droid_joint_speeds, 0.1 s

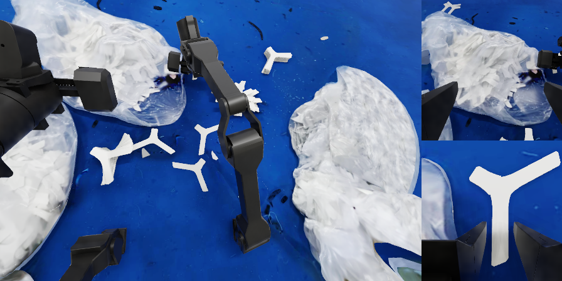R joints 17 147 125 -43 12 23, 577 -55 19, 47 -8 -88, -15 -99 1, 28. L joints 1 70 74 -43 0 1, 356 199 298, 78 0 -62, 0 -100 -1, 86. Camera 163 2 605, 22 -17 -96, -4 -99 16

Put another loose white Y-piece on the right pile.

[0.00, 0.01, -0.05, 0.07, 0.00, 0.00, 0.67, 0.00, 0.00, 0.00, 0.00, 0.00, 0.00, 0.00]
